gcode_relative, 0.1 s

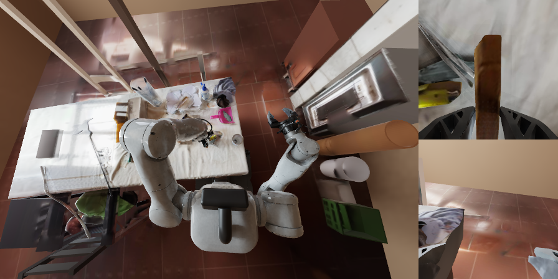R 459 -310 219, 93 24 -29, 26 -97 1, 79. L 337 126 40, 2 0 -100, -37 93 0, 20. Camera 147 9 870, 22 10 -97, 3 -100 -9

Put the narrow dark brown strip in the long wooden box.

T2 G91 G1 X11.6 Y4.4 Z0.6 A-0.5 B-1.0 C-1.1 S12.0
